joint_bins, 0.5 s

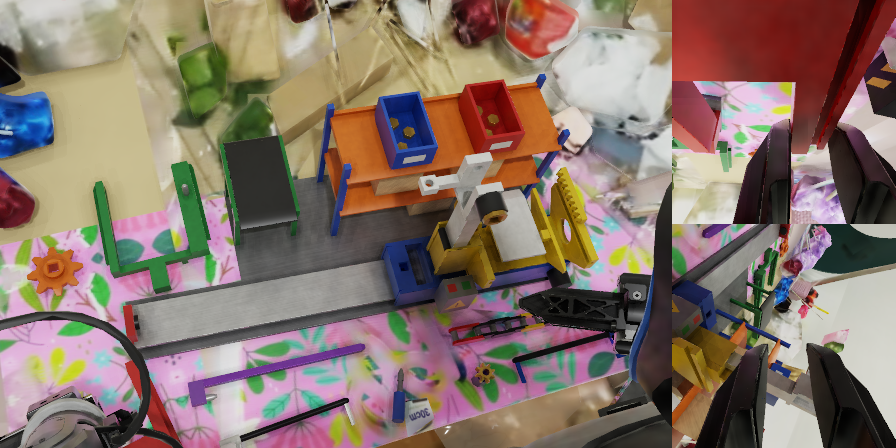R joints -41 -84 98 -32 -65 21 -31, 171 -76 146, 45 83 -32, -16 43 89, 21. L joints -55 98 -104 -14 68 6 -14, 208 303 46, 46 10 -88, -22 97 0, 20. Camera 20 194 715, 40 -21 -89, -28 -95 10

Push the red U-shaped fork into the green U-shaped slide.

121 144 124 122 127 130 141 65 118 131 134 124 113 105 127 25
